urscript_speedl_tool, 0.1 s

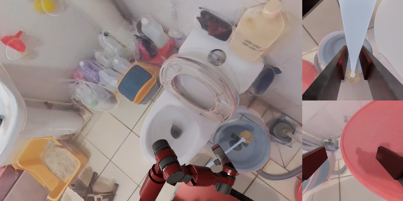R 616 1196 -492, 37 62 69, 61 40 -69, 92. L 137 1155 -190, 2 100 4, -54 -3 84, 20. Camera 1466, -23 97 11, 97 23 0

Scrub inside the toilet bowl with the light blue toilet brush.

speedl(in_tool([0.000, 0.000, 0.000, 0.00, 0.00, 0.00]), a=5) # right
rq_move(1) # right
speedl(in_tool([-0.057, -0.026, 0.419, 0.05, -0.16, 0.47]), a=5) # left
rq_move(255) # left
